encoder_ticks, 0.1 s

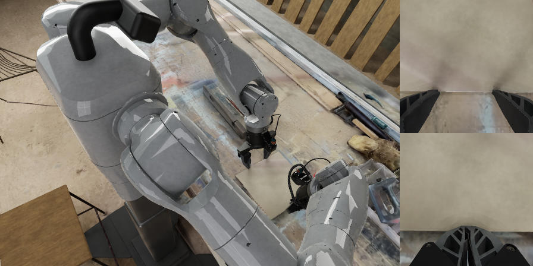R joints -63 -22 39 -94 3 17 61, 349 -317 13, 3 25 -97, 100 -8 1, 0. L joints 1 -92 39 -75 -75 34 -19, 362 -128 15, -3 -26 -96, -100 8 0, 69. Camera -105 -416 840, 36 49 -79, 81 -59 1
1336,1802,2491,978,2082,2238,2746,0,2060,1001,2488,1196,1191,2437,1833,69

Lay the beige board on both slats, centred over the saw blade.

1337,1795,2492,971,2090,2228,2751,0,2060,996,2477,1195,1189,2429,1835,70
